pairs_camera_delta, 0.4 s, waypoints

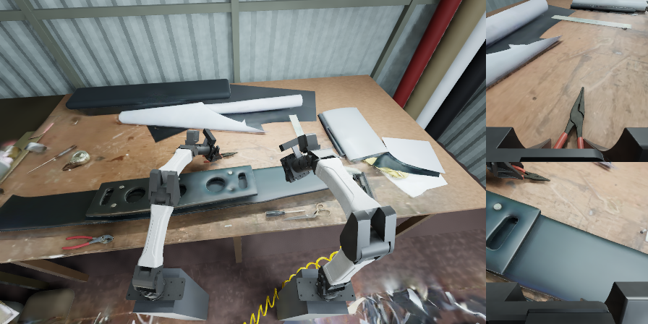R 204 67 853, -27 16 95, 87 -38 31, 38. L -138 -39 1128, 74 -6 67, 52 69 -51, 43. Camera 872, 0 -63 -77

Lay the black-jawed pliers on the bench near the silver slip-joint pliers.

R: position x=-1 y=+0 z=+0 rotation rx=+0.2 ry=-0.3 rz=-0.4 grip=+2 | L: position x=+1 y=-41 z=-44 rotation rx=+4.1 ry=+1.0 rz=-0.3 grip=-43
